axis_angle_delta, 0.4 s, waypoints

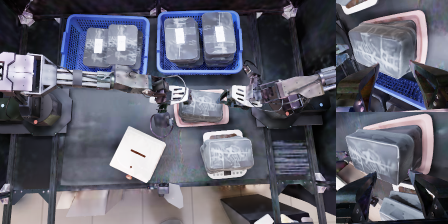R -12 -233 122, 6 54 -84, -10 -83 -54, 54. L 0 -83 120, -7 -54 -84, 11 83 -55, 54. Camera -208 -14 952, 20 -1 -98, -3 -100 1

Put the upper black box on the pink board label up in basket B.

right position: -0.1 0.8 -1.3; rotation: 0.19 0.01 -0.98 1.1; gripper: 5.4
left position: 0.1 -0.5 -1.5; rotation: 0.07 0.05 -1.00 0.5; gripper: 5.3
